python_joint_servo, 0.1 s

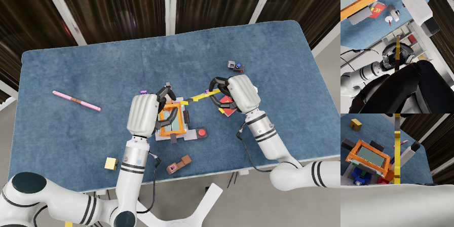R joints 30 -90 9 -86 -83 79 0, 421 -150 166, 21 90 -39, 82 6 57, 7, tips -15 100 101, -34 109 130, -30 86 77, -42 86 60, -61 81 54. L joints -54 -115 -9 -97 61 98 23, 378 -37 219, 22 -94 -26, 83 4 55, 18, tips 9 94 109, 33 112 139, 31 83 84, 45 84 67, 61 81 58. Camera 147 10 760, 35 -5 -93, -14 -99 0
right.servo_j([0.517, -1.573, 0.158, -1.498, -1.450, 1.387, 0.002])
right.gripper.move(0.007)
right.move_thumb(-0.015, 0.100, 0.101)
right.move_index(-0.034, 0.109, 0.130)
right.move_middle(-0.030, 0.086, 0.077)
right.move_ring(-0.042, 0.086, 0.060)
right.move_little(-0.061, 0.081, 0.054)
left.servo_j([-0.949, -2.004, -0.163, -1.696, 1.072, 1.710, 0.410])
left.gripper.move(0.018)
left.move_thumb(0.009, 0.094, 0.109)
left.move_index(0.033, 0.112, 0.139)
left.move_middle(0.031, 0.083, 0.084)
left.move_ring(0.045, 0.084, 0.067)
left.move_little(0.061, 0.081, 0.058)

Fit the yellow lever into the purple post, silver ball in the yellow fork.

right.gripper.move(0.000)
left.servo_j([-0.947, -2.020, -0.169, -1.685, 1.076, 1.718, 0.407])
left.gripper.move(0.019)
